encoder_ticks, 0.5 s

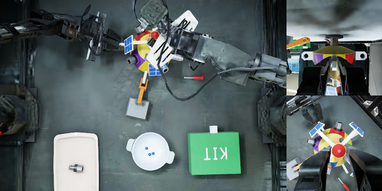R joints -21 5 2 -16 51 28, 210 -20 215, 39 42 -82, 75 -66 2, 24. L joints 56 25 34 80 -64 -32, 226 78 63, -22 -93 -29, 97 -23 0, 8. Camera -2 2 907, 8 1 -100, 0 -100 -1
1809,2100,2075,1866,2624,2368,24,2680,2337,2435,2961,1318,1688,8

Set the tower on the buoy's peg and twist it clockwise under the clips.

1815,2098,2073,1866,2614,2378,0,2680,2337,2435,2961,1318,1688,0
